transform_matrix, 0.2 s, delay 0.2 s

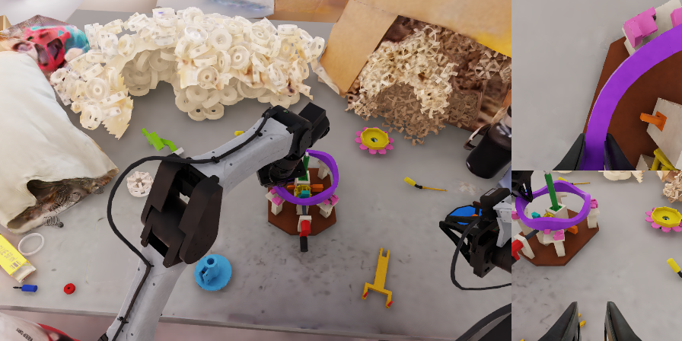R 296 -324 196, 69 60 -41, 65 -76 0, 19. L 435 12 95, 30 17 -94, 41 -91 -3, 13. Camera -66 -12 752, 62 8 -78, 13 -99 0
right matrix: 0.315 0.653 0.689 0.296 0.268 -0.757 0.596 -0.324 0.910 -0.003 -0.414 0.196; gripper: 0.019
left matrix: 0.862 0.407 0.302 0.435 0.373 -0.913 0.166 0.012 0.343 -0.030 -0.939 0.095; gripper: 0.013

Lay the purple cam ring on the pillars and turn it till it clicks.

right matrix: 0.314 0.653 0.689 0.296 0.267 -0.757 0.596 -0.324 0.911 -0.003 -0.412 0.196
left matrix: 0.861 0.406 0.305 0.434 0.373 -0.913 0.163 0.012 0.345 -0.026 -0.938 0.089; gripper: 0.000
